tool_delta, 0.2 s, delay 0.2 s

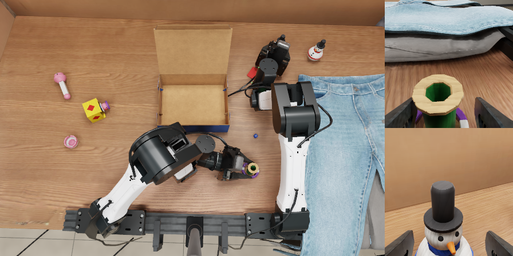R 308 847 604, 46 7 89, 89 1 -46, 55. L 177 873 168, 96 18 -22, -22 1 -97, 46. Camera 910, 0 94 33, 100 0 0

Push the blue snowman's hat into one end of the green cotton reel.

R499495512501500499501 L495494506503499499499
